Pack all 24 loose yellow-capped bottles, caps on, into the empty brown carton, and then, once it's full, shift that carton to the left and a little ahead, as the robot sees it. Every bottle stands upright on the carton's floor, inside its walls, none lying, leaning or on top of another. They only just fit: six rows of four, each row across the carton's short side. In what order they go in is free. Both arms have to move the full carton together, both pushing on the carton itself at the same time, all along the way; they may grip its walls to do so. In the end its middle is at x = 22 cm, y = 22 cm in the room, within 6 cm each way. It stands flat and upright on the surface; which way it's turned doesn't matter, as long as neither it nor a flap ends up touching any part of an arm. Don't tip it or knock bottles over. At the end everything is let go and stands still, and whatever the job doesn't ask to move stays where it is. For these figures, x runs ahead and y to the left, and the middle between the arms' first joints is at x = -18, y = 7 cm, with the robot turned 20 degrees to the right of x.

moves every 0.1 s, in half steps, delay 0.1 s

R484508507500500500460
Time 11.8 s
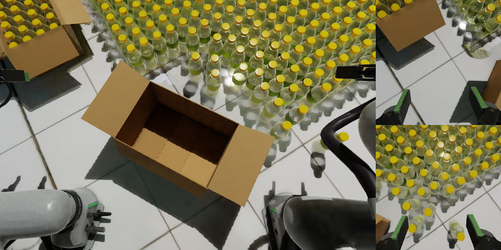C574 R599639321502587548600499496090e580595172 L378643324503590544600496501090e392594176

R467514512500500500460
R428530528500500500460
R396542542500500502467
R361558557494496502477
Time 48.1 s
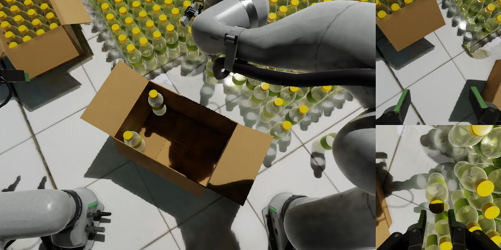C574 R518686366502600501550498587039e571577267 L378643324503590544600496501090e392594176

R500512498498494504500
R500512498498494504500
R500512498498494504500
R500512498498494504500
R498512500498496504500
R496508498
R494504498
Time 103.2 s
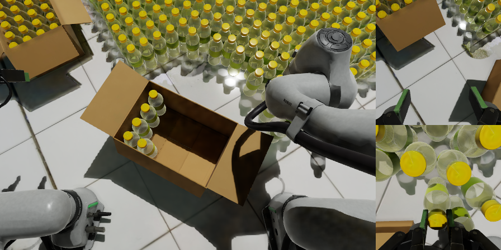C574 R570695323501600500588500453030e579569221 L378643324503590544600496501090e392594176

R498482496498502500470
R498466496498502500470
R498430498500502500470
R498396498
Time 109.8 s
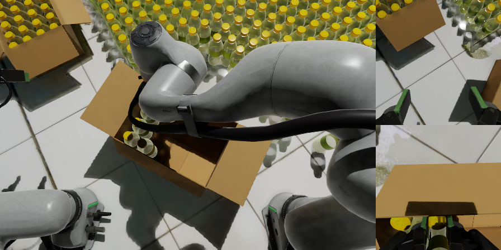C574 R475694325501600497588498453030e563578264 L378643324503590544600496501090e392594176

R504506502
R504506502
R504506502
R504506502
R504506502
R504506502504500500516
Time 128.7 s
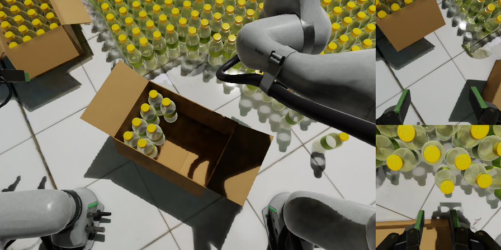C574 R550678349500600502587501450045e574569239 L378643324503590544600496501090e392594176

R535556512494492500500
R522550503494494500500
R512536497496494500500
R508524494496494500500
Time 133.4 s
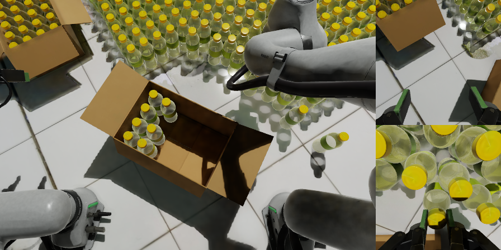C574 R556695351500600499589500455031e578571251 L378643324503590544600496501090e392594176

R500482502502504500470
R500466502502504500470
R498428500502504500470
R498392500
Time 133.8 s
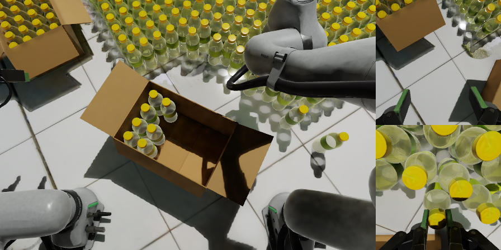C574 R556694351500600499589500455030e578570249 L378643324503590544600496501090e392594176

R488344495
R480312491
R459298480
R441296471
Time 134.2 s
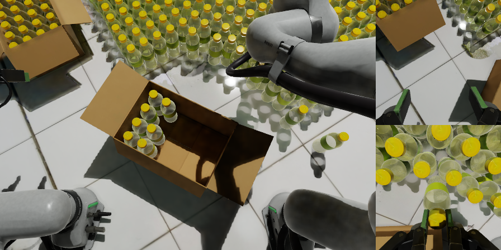C574 R555674351502600500588498453030e575569240 L378643324503590544600496501090e392594176

R412312455
R391330446
R365360437
R348384430
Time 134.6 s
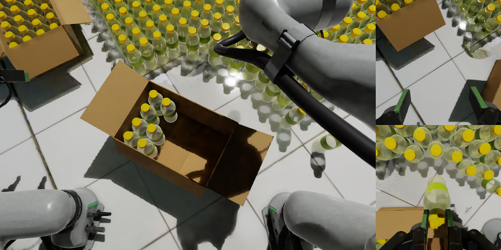C574 R542650345502600501589499454030e572569230 L378643324503590544600496501090e392594176

R336414425
R330436423498504504490
R330454421496504504490
R328466421496504504490
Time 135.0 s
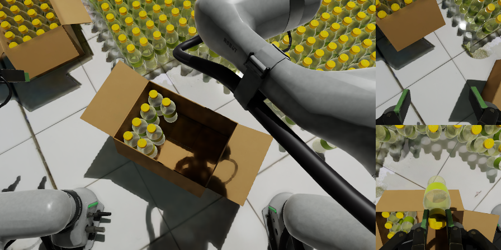C574 R517642334502600502589499455030e570570226 L378643324503590544600496501090e392594176

R328474423496504504490
R326476425494504506490
R337478431494504506490
R349478440494504504490
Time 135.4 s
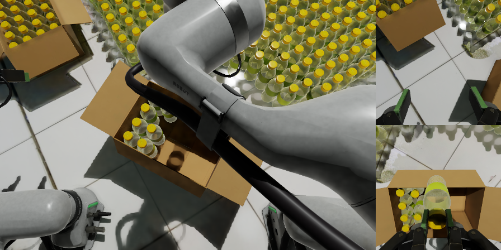C574 R492641322502600502589500455030e568570228 L378643324503590544600496501090e392594176

R368484451494504504490
R382490460494504504490
R405502471494504504490
R423512480496504504490
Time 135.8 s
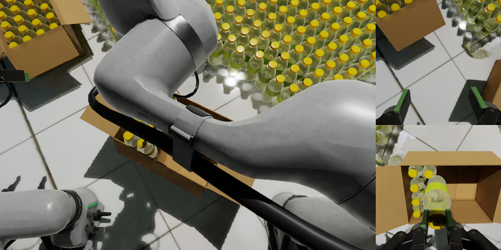C574 R477642314502600502589499455030e567570235 L378643324503590544600496501090e392594176

R446514491496504504490
R462512498
R474500503
R480490503
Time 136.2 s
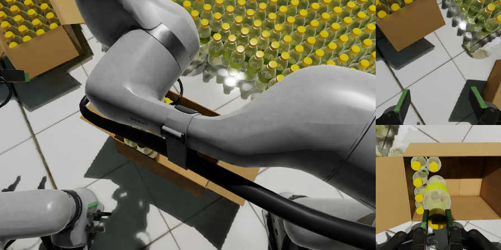C574 R471647312502600500589498454030e566571241 L378643324503590544600496501090e392594176

R482484503
R482482501
R484480501
R484480501
R484480501
R484480501
R484480501
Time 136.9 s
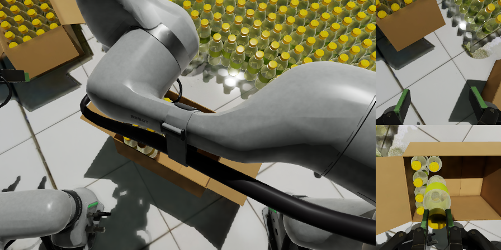C574 R470647312502600499589498454030e566571243 L378643324503590544600496501090e392594176

R486484501
R492490502
R498496502
hold
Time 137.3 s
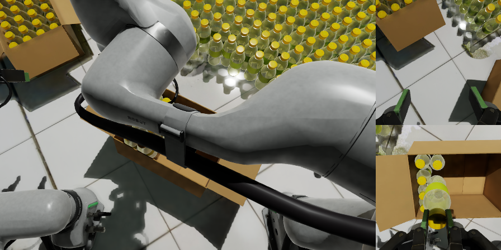C574 R468645312500600500588500453030e566571243 L378643324503590544600496501090e392594176

hold
hold
hold
hold
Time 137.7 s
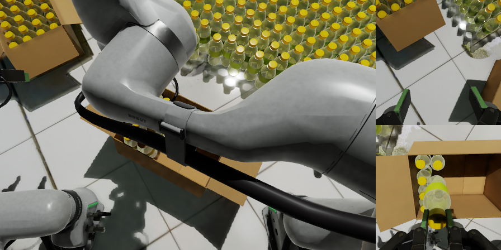C574 R468645312500600500588500453030e566571243 L378643324503590544600496501090e392594176

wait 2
R502516500
R504534500
R504564500
R502590500
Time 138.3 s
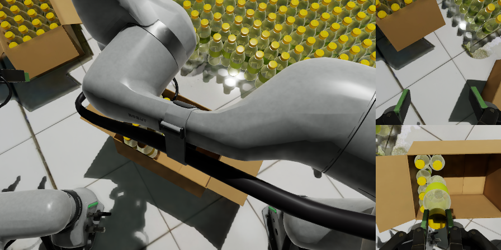C574 R468648312501600499588499453030e566571245 L378643324503590544600496501090e392594176

R500608502
R500614500
R502614500
R502612500
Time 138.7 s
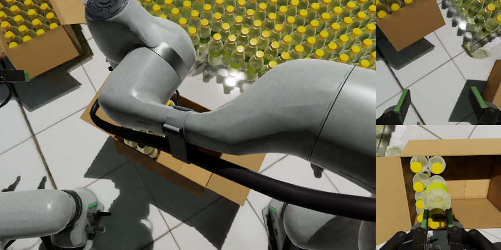C574 R468661312501600499588499453030e566572248 L378643324503590544600496501090e392594176

R502610500
R502610502
R500606502
R500600502
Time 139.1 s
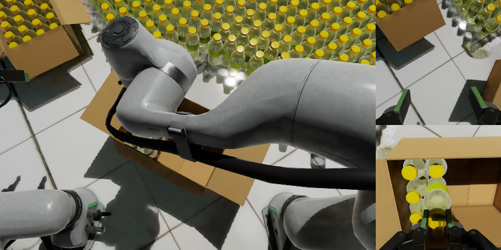C574 R469678312502600499588498453030e565574254 L378643324503590544600496501090e392594176

R498584502
R500568502
R500550502
R500538502
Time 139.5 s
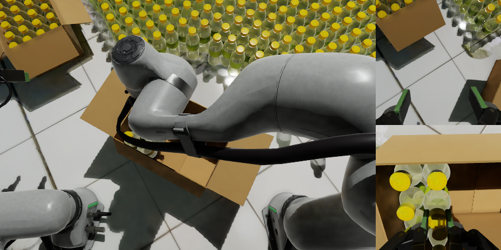C574 R469690312502600498588498453030e564576261 L378643324503590544600496501090e392594176

R500530502
R500526500
R500518500
R500512500
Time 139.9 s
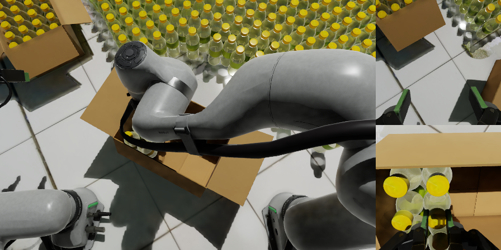C574 R468694312502600498588498453030e564577263 L378643324503590544600496501090e392594176

R500506500
R502504500
R502504500
R502504500
R502504500
R502504500
R502504500
R502504500
R504504500
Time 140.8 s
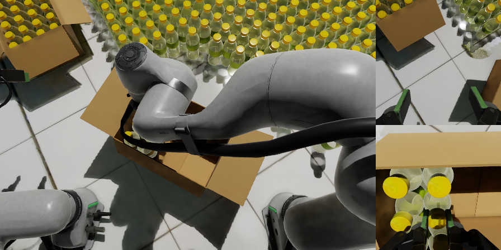C574 R468694312501600498588498453030e564577263 L378643324503590544600496501090e392594176

R504504500
R504504500502500500515
R504502500502500500515
R502484500500500500515
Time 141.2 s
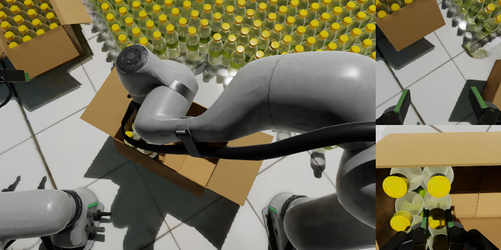C574 R468694312500600500588500453033e564577262 L378643324503590544600496501090e392594176

R506464498500500500509
R512422501
R516386501
R560386533496498496500
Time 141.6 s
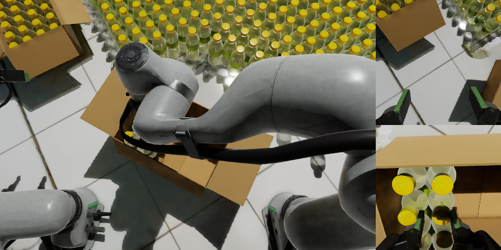C574 R467689314498600502588502452045e564576259 L378643324503590544600496501090e392594176

R603404562494496494500
R640444586492496494500
R655474598490496495500
R659496599490496495500
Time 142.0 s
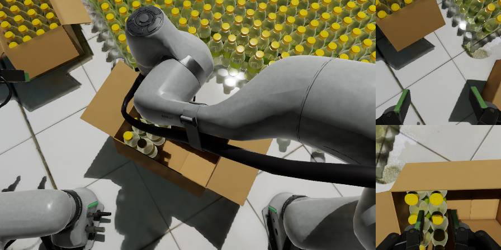C574 R482675329499600505587503451045e568572251 L378643324503590544600496501090e392594176

R657506593488494497500
R651508588488494497500
R647506588490494497500
R642508588490494499500
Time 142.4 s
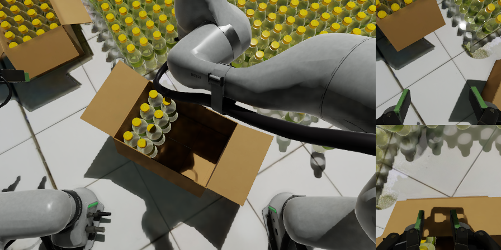C574 R506675348500600504587502450045e572572252 L378643324503590544600496501090e392594176

R637510591490494499500
R625518593490492501500
R615526592490492501500
R598538581488492501500
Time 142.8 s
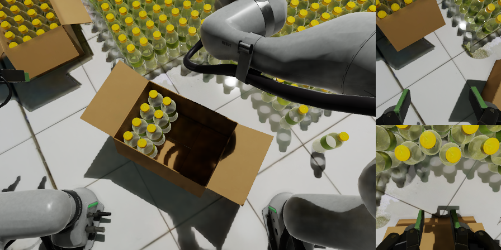C574 R528676363501600505587501450045e576573257 L378643324503590544600496501090e392594176

R582544575490492501500
R559550557490492501500
R542554544490492501500
R523550527492492502500
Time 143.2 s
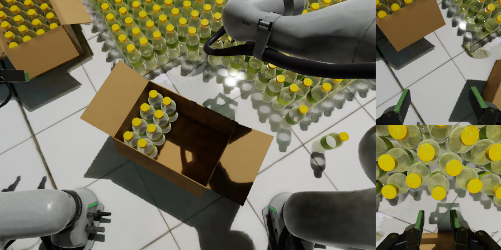C574 R539681372501600503587500450045e579575264 L378643324503590544600496501090e392594176

R509544515492492504500
R502530506494492504500
R500518500494494502500
R502510500494494502500
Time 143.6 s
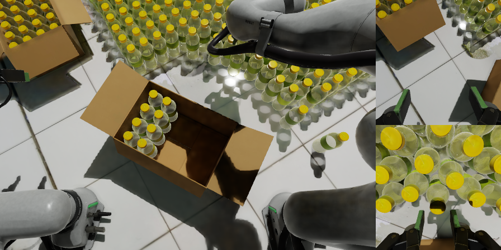C574 R541686375501600502587501451045e580577269 L378643324503590544600496501090e392594176

R502508498494494502500
R502508498494494502500
R502508496494494502500
R502508496494494502500
R502508496494494502500
R502508496494494502500
R502508496494494502500
R502508496494496502500
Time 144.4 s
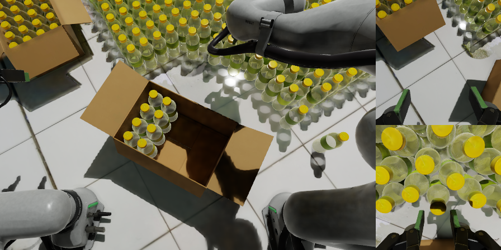C574 R541686375501600502588501452045e580577269 L378643324503590544600496501090e392594176

R500506496494496500500
R498502496
R498500496
R498498494
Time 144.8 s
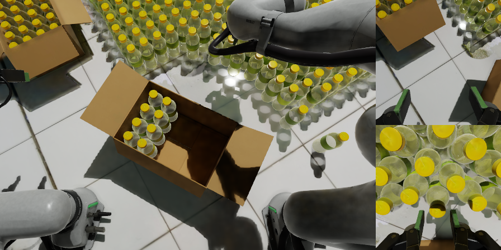C574 R541687375500600502588501453045e581578270 L378643324503590544600496501090e392594176

R498498492
R498498492
R498498492
R498498492
R498498492
R498498492
R498498494
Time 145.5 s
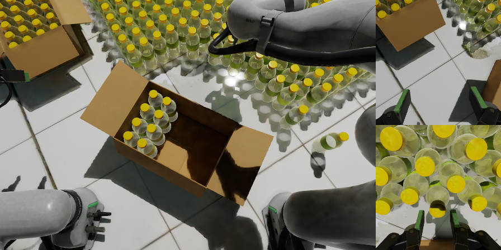C574 R541687375500600501588500453045e581578270 L378643324503590544600496501090e392594176

hold
hold
hold
hold
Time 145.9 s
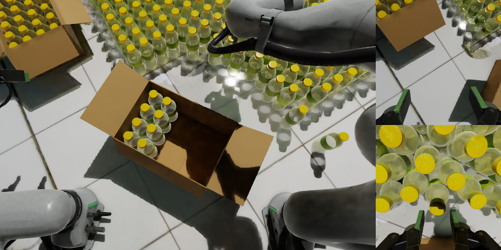C574 R541687375501600500588499453045e581578271 L378643324503590544600496501090e392594176

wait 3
R500512500
R500524500
R500538498
R500548500
R498546502
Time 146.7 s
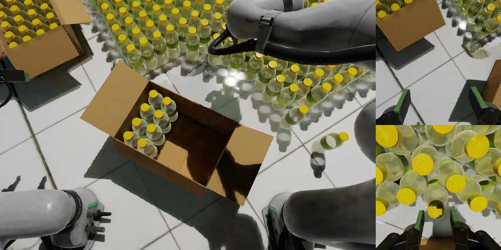C574 R541690374501600498589498454045e581579272 L378643324503590544600496501090e392594176

R498540502
R498526502506504502500
R500514502506504502500
R502508502506504500500
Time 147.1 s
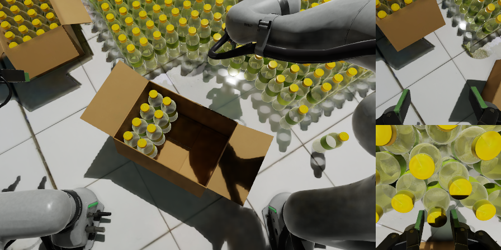C574 R541695374500600497589498455045e582580275 L378643324503590544600496501090e392594176

R502504502506506500500
R502504502506504500500
R502504502506504500500
R502504502506504500500
R502504502506504500500
R502504502506504500500
R502504500504504500500
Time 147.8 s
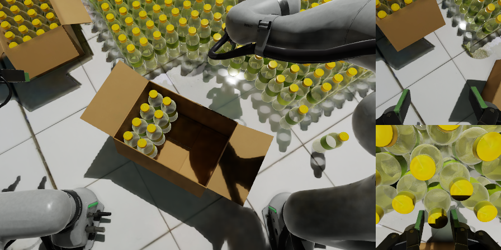C574 R541695375500600498589499455045e582580275 L378643324503590544600496501090e392594176

R502502496
R500498496
R498496496
R498496496
